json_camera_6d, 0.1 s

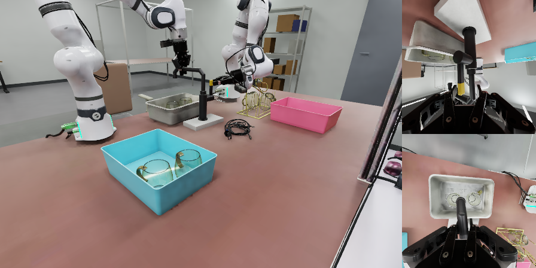R -99 -346 1161, 8 86 50, 56 -45 69, 27. L 66 -283 1140, -95 29 -11, 21 37 -90, 54. Camera 429, 1 -91 -40
{"right": {"position": [-0.099, -0.346, 1.161], "rotation": [-0.821, -0.229, 0.522, 0.565, -0.453, 0.689], "gripper": 0.027}, "left": {"position": [0.066, -0.283, 1.140], "rotation": [0.219, 0.883, 0.414, 0.213, 0.371, -0.904], "gripper": 0.054}}

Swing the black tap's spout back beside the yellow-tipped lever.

{"right": {"position": [-0.074, -0.357, 1.185], "rotation": [-0.678, -0.303, 0.670, 0.729, -0.392, 0.561], "gripper": 0.028}, "left": {"position": [0.092, -0.298, 1.155], "rotation": [0.224, 0.881, 0.418, 0.207, 0.376, -0.903], "gripper": 0.054}}
